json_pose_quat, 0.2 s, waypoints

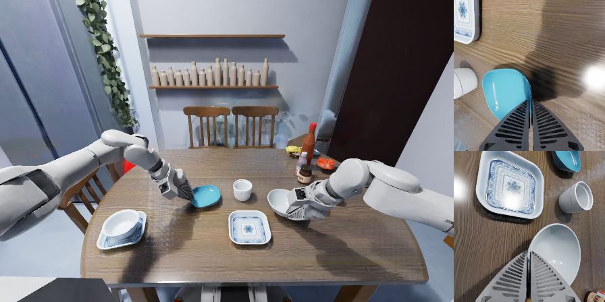R 260 -213 52, 43 24 -87, 89 6 46, 4. L 380 185 29, 30 -39 -87, -20 87 -46, 3. Base. Camera -243 24 592, 88 0 -47, 0 -100 0
{"right": {"position": [0.260, -0.213, 0.052], "rotation": [0.086, 0.642, 0.722, 0.242], "gripper": 0.004}, "left": {"position": [0.380, 0.185, 0.029], "rotation": [0.124, -0.134, 0.958, -0.222], "gripper": 0.003}, "base": [0.000, 0.000, 0.000]}

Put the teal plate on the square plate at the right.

{"right": {"position": [0.258, -0.213, 0.064], "rotation": [0.084, 0.642, 0.723, 0.241], "gripper": 0.000}, "left": {"position": [0.379, 0.184, 0.045], "rotation": [0.123, -0.134, 0.958, -0.222], "gripper": 0.000}}
